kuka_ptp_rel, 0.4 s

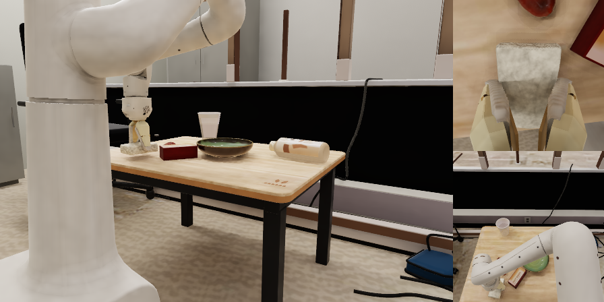R joints 8 50 76 107 -52 73 -65, 357 176 40, 0 0 -100, -18 -98 0, 67. Camera -415 -649 225, 84 51 -18, 52 -85 0

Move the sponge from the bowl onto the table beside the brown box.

PTP_REL {A1 0.36, A2 0.92, A3 -0.55, A4 0.20, A5 -1.07, A6 -0.48, A7 0.53}
GRIP(25.6)
